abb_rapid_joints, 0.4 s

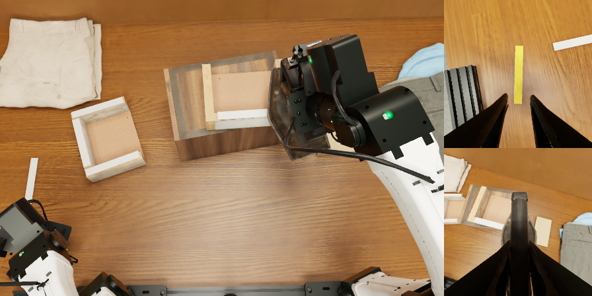R joints 23 85 95 -66 6 4, 337 -124 311, 55 13 -82, 29 -96 4, 26. L joints 42 54 23 -37 -15 -32, 117 415 58, 10 44 -89, 97 -23 0, 37. Camera 27 23 907, 35 0 -94, -2 -100 -1
T_ROB_R: MoveAbsJ [22.9,84.9,95.4,-66.4,5.5,4.1], vmax, fine, tool0;
T_ROB_R: g_MoveTo 26.4;
T_ROB_L: MoveAbsJ [42.1,53.7,23.5,-37.1,-15.3,-31.7], vmax, fine, tool0;
T_ROB_L: g_MoveTo 37.2;

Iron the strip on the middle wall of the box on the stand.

T_ROB_R: MoveAbsJ [16.0,91.7,125.7,-84.4,3.1,1.9], vmax, fine, tool0;
T_ROB_R: g_MoveTo 0.0;
T_ROB_L: g_MoveTo 36.0;
